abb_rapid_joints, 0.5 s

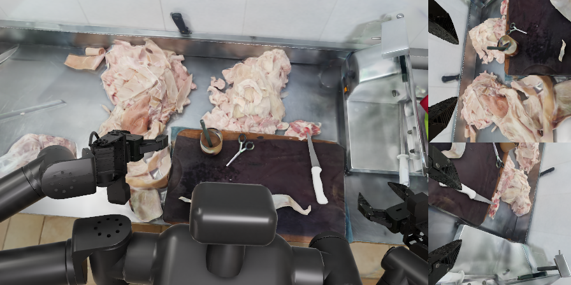R joints 34 -9 -59 -138 -6 41 73, 280 -440 197, 77 32 -56, 40 -92 2, 95. L joints -56 110 -40 -154 -31 -25 -48, 342 230 328, 62 -18 -77, 9 98 -16, 95. Camera -24 22 1250, 36 2 -93, 8 -100 1
T_ROB_R: MoveAbsJ [33.6,-9.5,-58.6,-138.3,-5.6,41.2,73.0], vmax, fine, tool0;
T_ROB_R: g_MoveTo 94.6;
T_ROB_L: MoveAbsJ [-55.8,109.7,-40.2,-154.2,-31.3,-25.1,-48.0], vmax, fine, tool0;
T_ROB_L: g_MoveTo 94.6;

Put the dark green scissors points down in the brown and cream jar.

T_ROB_R: MoveAbsJ [19.3,-19.1,-39.1,-128.5,-4.1,32.0,75.1], vmax, fine, tool0;
T_ROB_L: g_MoveTo 94.3;
